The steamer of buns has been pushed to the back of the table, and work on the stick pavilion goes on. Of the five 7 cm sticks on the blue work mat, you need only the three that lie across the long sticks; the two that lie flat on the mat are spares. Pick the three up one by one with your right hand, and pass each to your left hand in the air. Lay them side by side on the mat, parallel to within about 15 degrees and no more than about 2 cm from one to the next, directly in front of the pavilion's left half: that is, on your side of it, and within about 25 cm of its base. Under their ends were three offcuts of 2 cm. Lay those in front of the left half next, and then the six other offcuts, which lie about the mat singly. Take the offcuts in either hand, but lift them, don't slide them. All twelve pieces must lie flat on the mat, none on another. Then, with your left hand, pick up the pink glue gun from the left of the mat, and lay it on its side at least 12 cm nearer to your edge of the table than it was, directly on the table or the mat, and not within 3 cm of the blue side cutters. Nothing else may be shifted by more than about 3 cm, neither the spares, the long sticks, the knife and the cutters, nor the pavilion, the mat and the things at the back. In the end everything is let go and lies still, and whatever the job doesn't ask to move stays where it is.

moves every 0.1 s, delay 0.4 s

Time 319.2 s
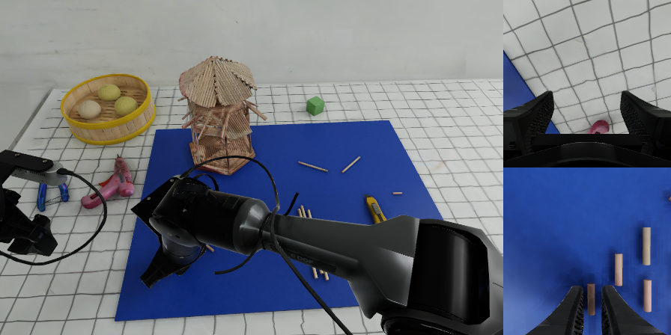C549 R467631312480596518565500576010 L413610311506599511405502530070

R514475499499502499500
R527475499498503498500
R538483499497504497512
R544491501497505496512
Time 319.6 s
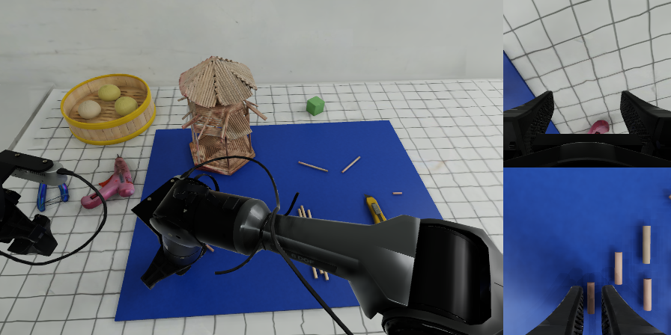C549 R467630312479596518565500576010 L413610311506599511405502530070

R544498501497505497506
R542500501498504498500
R541500502498504498500
R540500502498504499500
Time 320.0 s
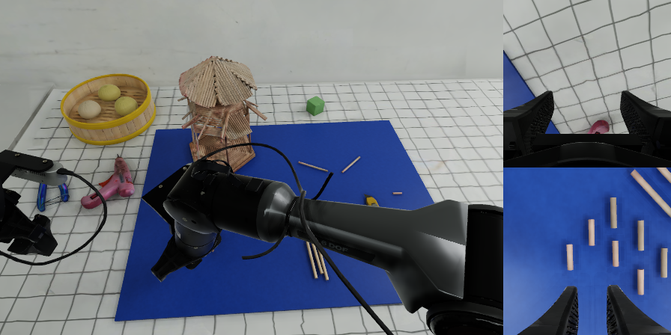C549 R475623311482597517567500574019 L413610311506599511405502530070

R540500502498505499500
R541501502498505499500
R541501501498504498500
R541501501497504498500
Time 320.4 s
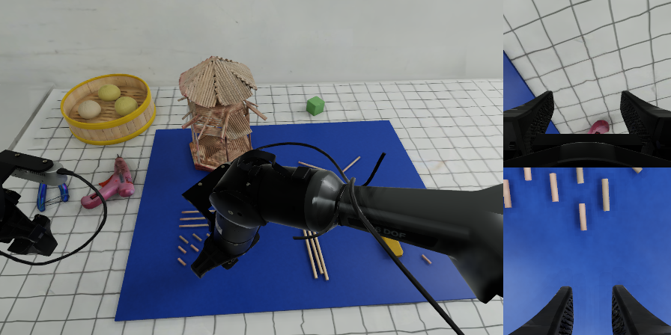C549 R490623311486598515570499571022 L413610311506599511405502530070

R541501501497504498500
R541501501497504499500
R541501501498504499500
R541501501498504499500
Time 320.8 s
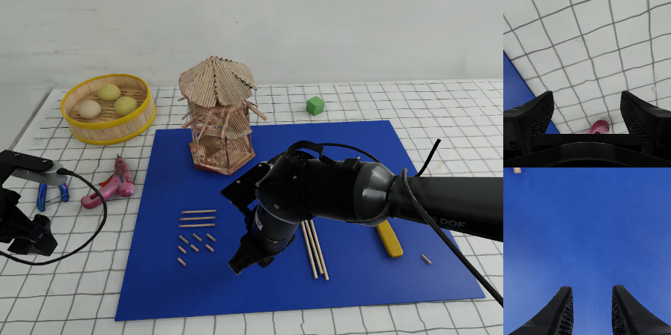C549 R506623311490599513574499567022 L413610311506599511405502530070

R541502501498505498500
R541502501497505498500
R541502500497504498500
R542502500497504498500
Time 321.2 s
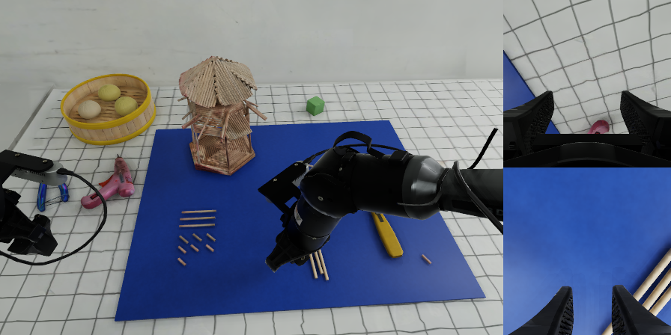C549 R518624311492599510576500565022 L413610311506599511405502530070

R542502500497504499500
R542502500497504499500
R541502500497504499500
R541502499497504498500
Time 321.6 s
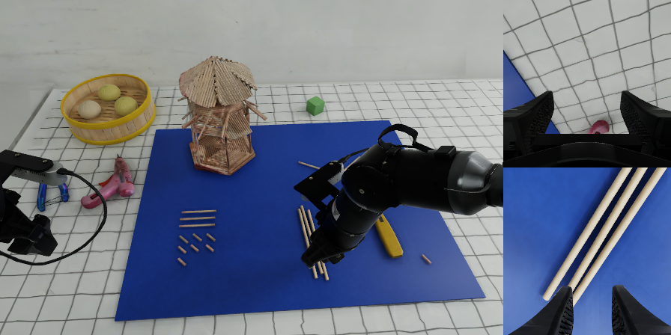C549 R532624311495600508579500561022 L413610311506599511405502530070

R541502499497504498500
R542503499497504498500
R542503498497504498500
R541503498496504498500
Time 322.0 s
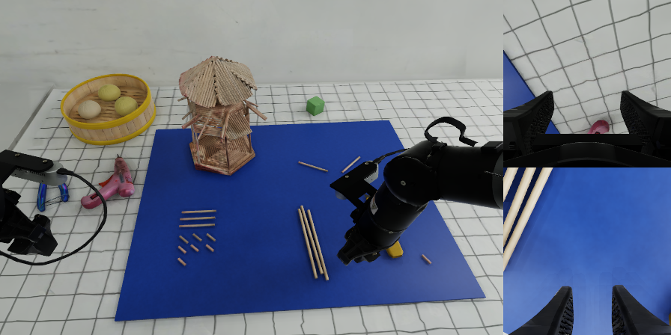C549 R546625311496600505582500557022 L413610311506599511405502530070

R528501498497503499500
R524501497497502499500
R522501496497502499500
R523502496497502499500
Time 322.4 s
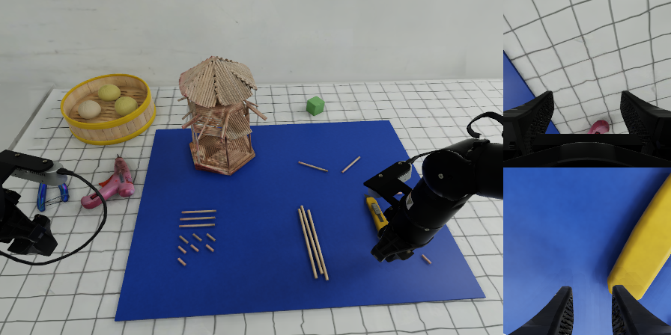C549 R560626311499600503585500553022 L413610311506599511405502530070

R520501496497502499500
R517501496497502499500
R513501495497502499500
R512501495497501499500
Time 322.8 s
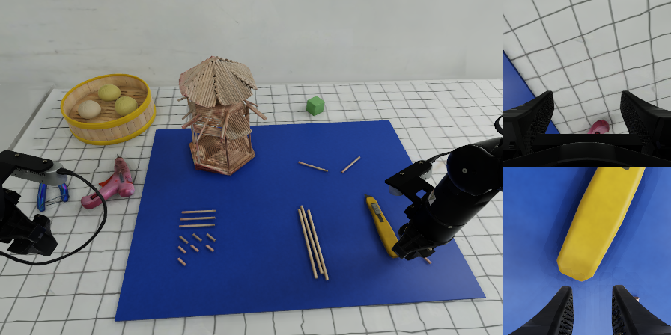C549 R569626312499600502586500551022 L413610311506599511405502530070

R511501495497501499500
R511501495496501500500
R511501494496501500500
R509501494496501499500
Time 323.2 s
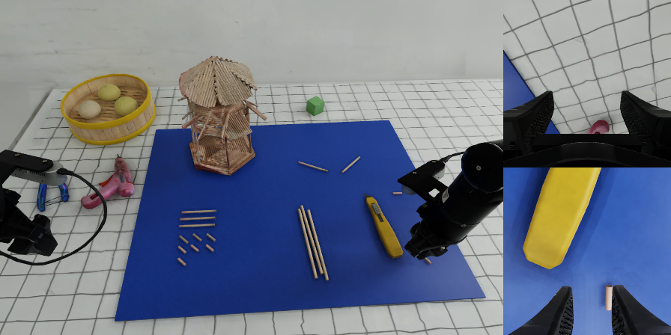C549 R573626312500600501587500550022 L413610311506599511405502530070

R505501494497501499500
R503501494497501500500
R503501494497501500500
R502501495497501500500
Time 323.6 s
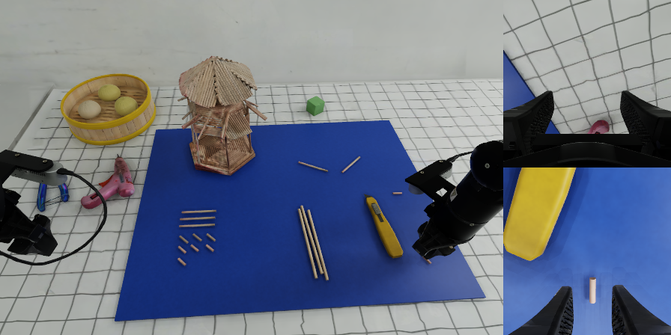C549 R576626312500600500587500549022 L413610311506599511405502530070

R502501495
R501501495
R501500497
hold
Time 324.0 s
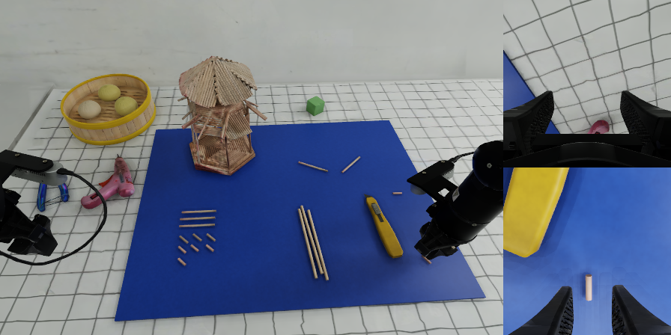C549 R577626312500600500587500549022 L413610311506599511405502530070

hold
hold
hold
hold
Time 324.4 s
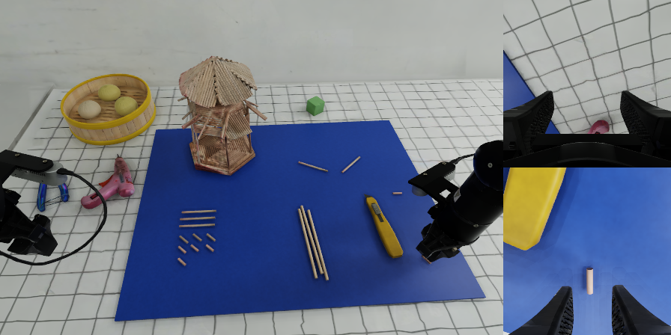C549 R577626311500600498587501549022 L413610311506599511405502530070

R499508500
R499516500
R499520500
R499521502
R499514503
R499508503
R499504503
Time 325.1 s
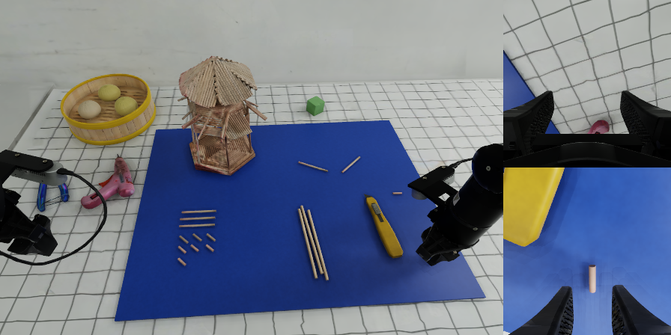C549 R577629310500600496588502548022 L413610311506599511405502530070

R499504502
R499503502
R499502501
R499502501
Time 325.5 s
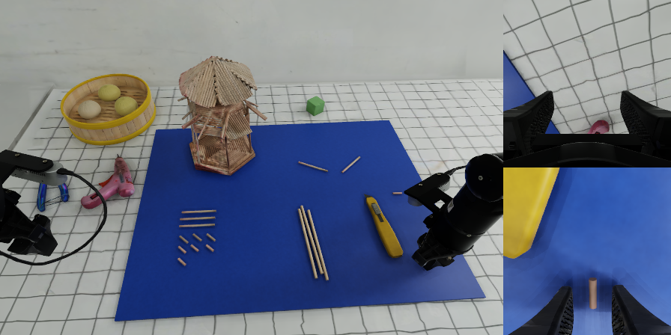C549 R577632310500600496588501548022 L413610311506599511405502530070

R499502501
R499502501501499500478
R499502501501499500478
R500502499500499499493
R500501497
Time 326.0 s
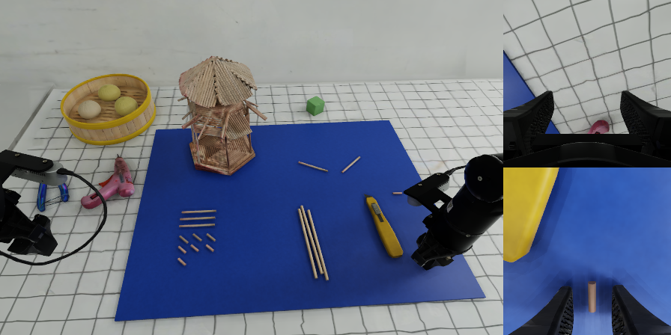C549 R577632310500600497588501548022 L413610311506599511405502530070

R500501497
R500501497
R500494497
R500486497
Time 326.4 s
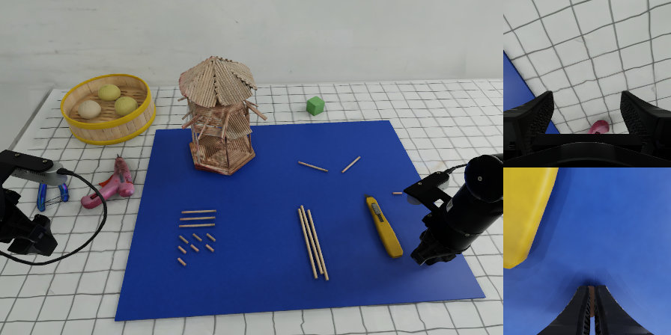C549 R577632311500600499587501548003 L413610311506599511405502530070

R500477497
R500469499
R501473501
R501482501
R501488500
R501490500
R501490501
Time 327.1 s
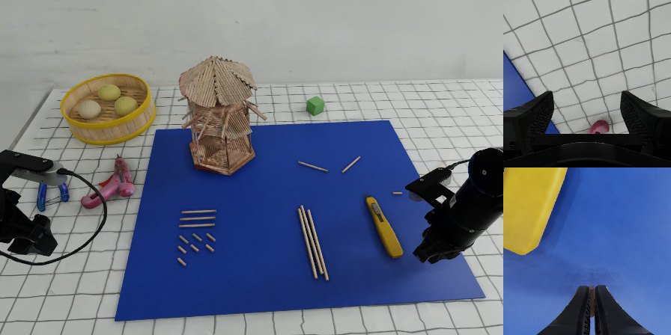C549 R577628311500600498587501549003 L413610311506599511405502530070

R502490501
R502492501
R501495501
R501497500
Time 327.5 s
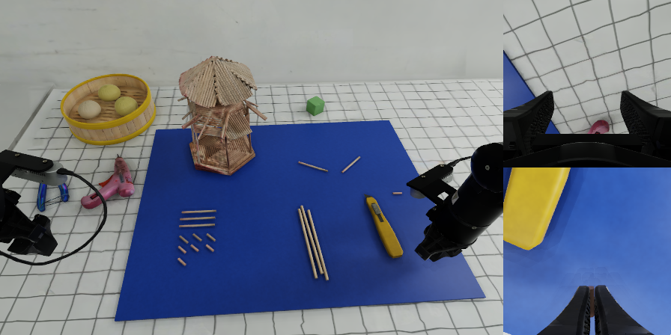C549 R577627310500600497587501549003 L413610311506599511405502530070

hold
hold
hold
hold
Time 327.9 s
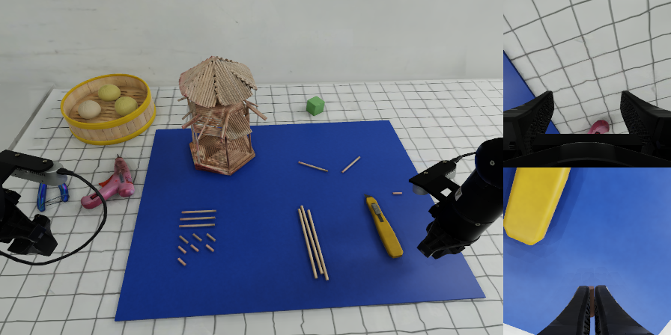C549 R577625311500600498587501549003 L413610311506599511405502530070

R490500501500499501498
R481499501501498501498
R469499500502497502498
R461499500502497502498
R457499501503497502498
R456499502503498503498
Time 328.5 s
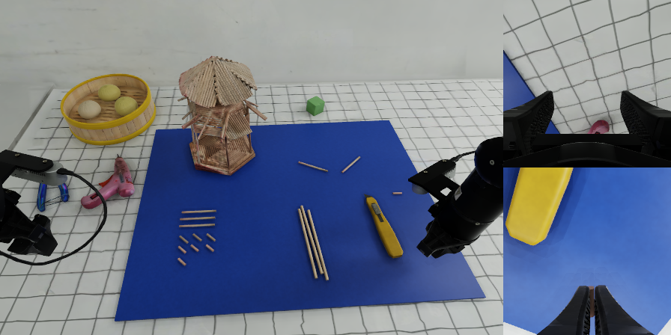C549 R576624311501600498587500550003 L413610311506599511405502530070

R456501501502498503498
R456502502502497502498
R455503502502497503498
R455503502503497503498
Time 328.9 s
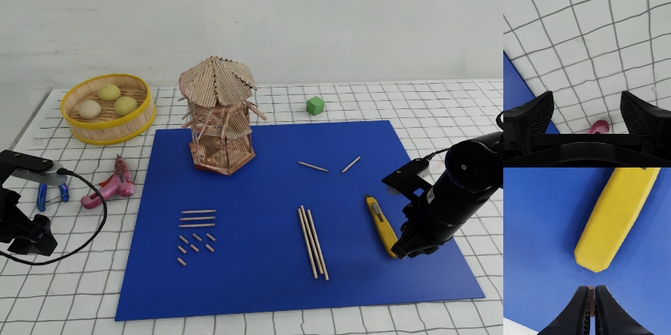C549 R562623310499600501584500554003 L413610311506599511405502530070

R456503503503497502498
R455502503503497502498
R455502503503497502498
R456503502503496503498
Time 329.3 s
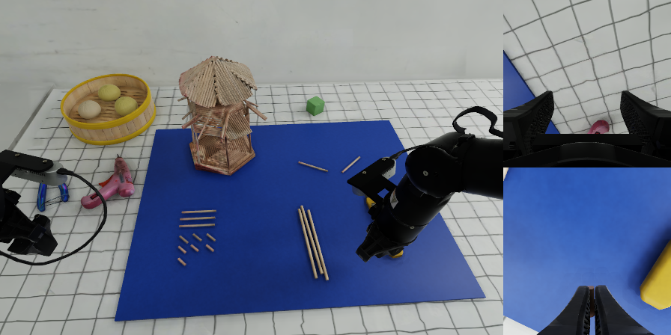C549 R548622310497600504581500558003 L413610311506599511405502530070

R456503502502496502498
R456503502502496502498
R456503502502496502498
R458503501502497502498
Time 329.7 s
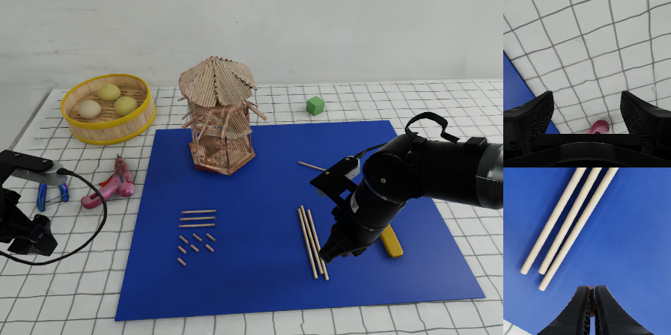C549 R535621310495600507579500561003 L413610311506599511405502530070

R458503500502497502498
R458504500502496501498
R458504499501496501498
R459504499501496501498
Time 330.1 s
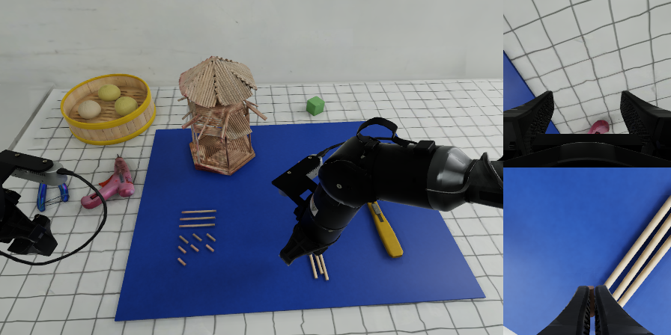C549 R520621311491599510576501565003 L413610311506599511405502530070

R459504499501496501498
R459504499502496501498
R459505499502496501498
R459505499502496501498
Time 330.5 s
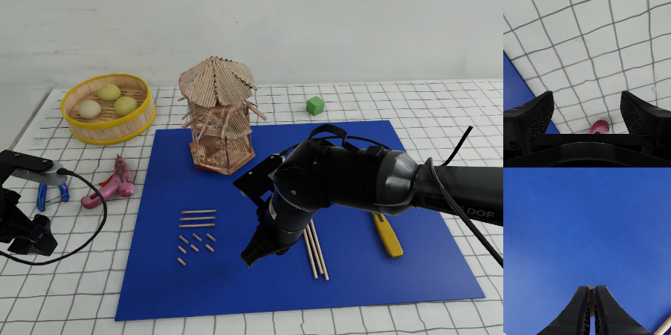C549 R505620312487598513573501568003 L413610311506599511405502530070

R459507499501496501498
R463509499501496500498
R474510499
R481514499500498499498
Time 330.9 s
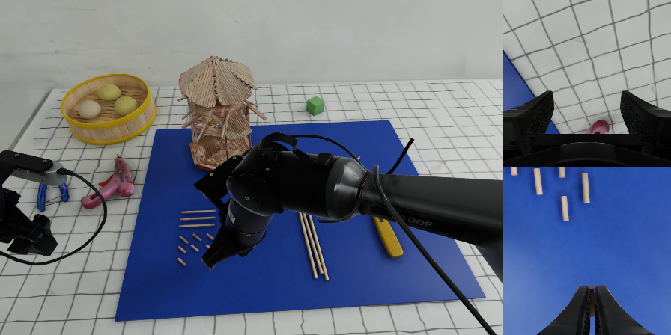C549 R490620312484598515570501572003 L413610311506599511405502530070

R485517500
R486518500500499500498
R488517500
R490514500501499500498
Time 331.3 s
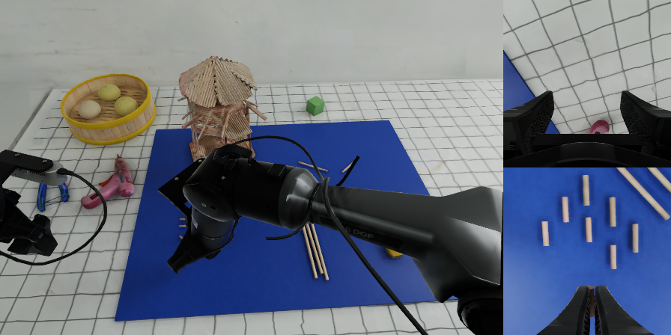C549 R479621312482597516567500574003 L413610311506599511405502530070

R492513500
R495513500
R495513501
R496514501
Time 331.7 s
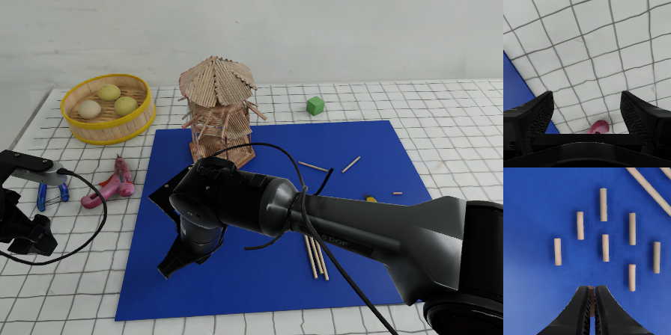C549 R475626312483597515566500575003 L413610311506599511405502530070

R497515501
R498514500
R498511500
R499509500
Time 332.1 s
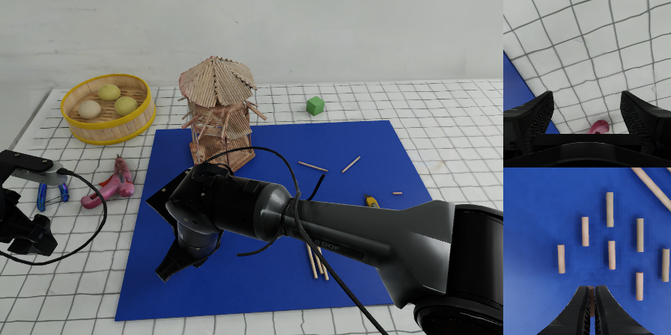C549 R474627312482597516566500575003 L413610311506599511405502530070

R499508500
R499508500
R498508500
R499507500
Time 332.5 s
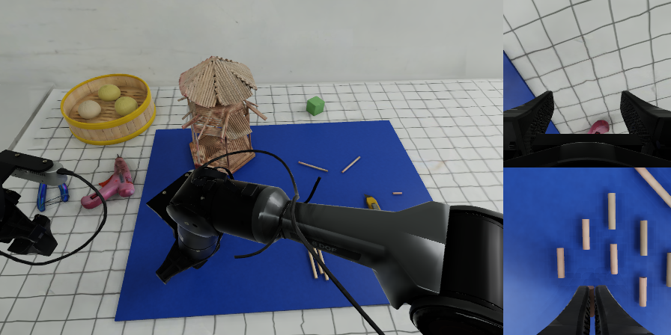C549 R474629312482597516566500575003 L413610311506599511405502530070

R499505500
R500502500
hold
hold
hold
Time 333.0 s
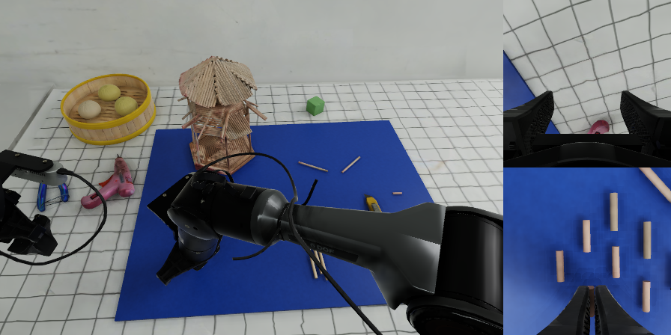C549 R474630312482597516566500575003 L413610311506599511405502530070

R500499500500499500514
R500500500500499500508
hold
hold
hold
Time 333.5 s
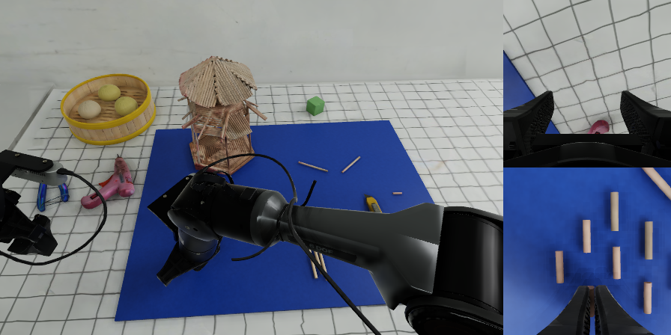C549 R474631312482597516566500575005 L413610311506599511405502530070

hold
hold
R501490500
R503480500
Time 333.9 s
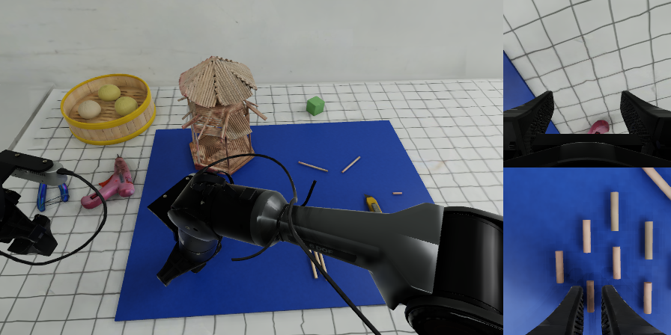C549 R474631312482597516566500575010 L413610311506599511405502530070

R515475505499498499500
R526471509499495499500
R537477512498494498512
R544487514497493497512
R545494514497493497506
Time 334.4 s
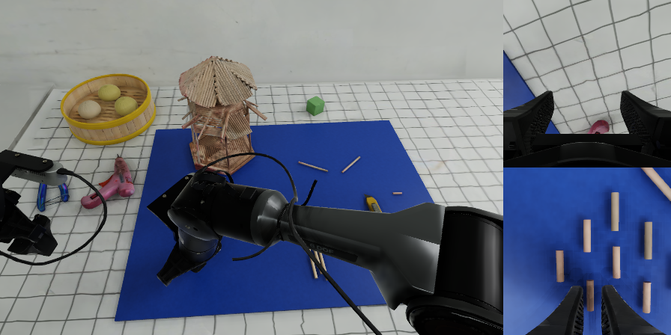C549 R474630312482597516565499576010 L413610311506599511405502530070

R543496514498492497500
R541496514499492498500
R540495515499492499500
R540495515499492499500
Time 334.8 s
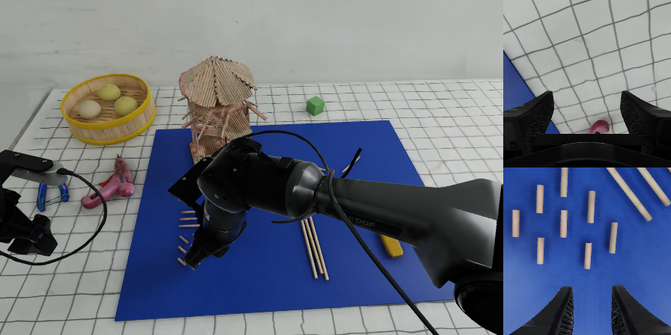C549 R486624316484598513559498581021 L413610311506599511405502530070

R540496515499492499500
R539496515500492499500
R539496515500492499500
R540496515500493499500
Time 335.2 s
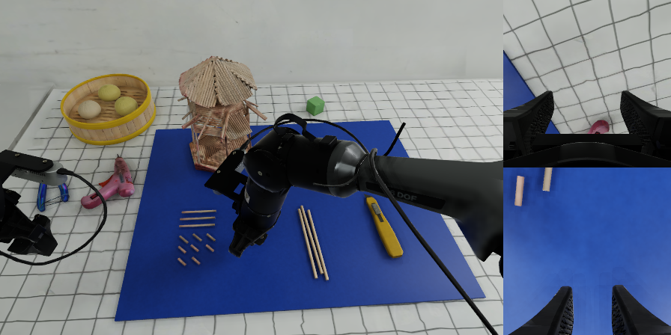C549 R500624320488599509550498586022 L413610311506599511405502530070

R540497515500493499500
R540497515500492498500
R540497515500492498500
R541497515500492498500
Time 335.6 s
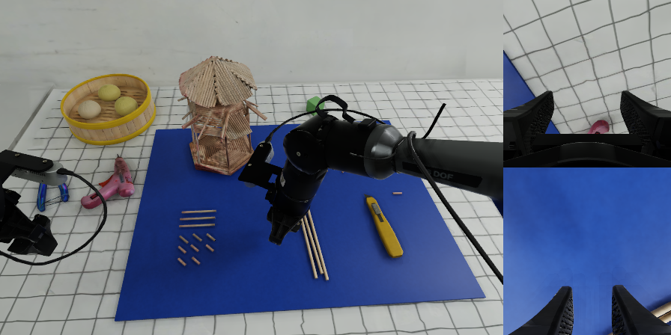C549 R514625325490599507541498591022 L413610311506599511405502530070

R542497514500492498500
R542497513499492498500
R542497513499492498500
R542498512499492498500
